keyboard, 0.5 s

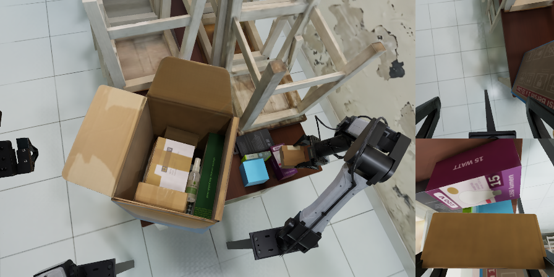R 436 916 329, -60 80 -2, 3 0 -100, 75. L -362 570 183, -6 89 44, 99 -2 17, 98. Camera 1062, 10 92 39, 99 -11 0

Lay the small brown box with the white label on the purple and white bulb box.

R> f26 x7
